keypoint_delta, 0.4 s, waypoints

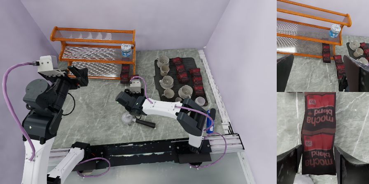R -23 863 405, 0 59 81, 100 -1 1, 57. L -253 514 359, 8 8 99, 97 -24 -6, 88. Camera 957, 0 89 45, 100 0 0

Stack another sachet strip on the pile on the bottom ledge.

R411488505529489511494490503 L500500500500500500500500500
